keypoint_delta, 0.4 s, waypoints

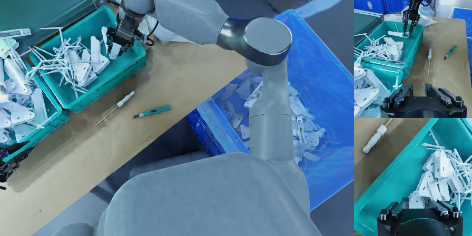R -232 795 433, -46 88 -13, -88 -43 20, 26. L -417 676 85, 43 64 63, 82 0 -57, 21. Camera 857, 0 97 24, 100 0 0

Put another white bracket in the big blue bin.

R483415480483492510518509502 L500500500504501498496500503
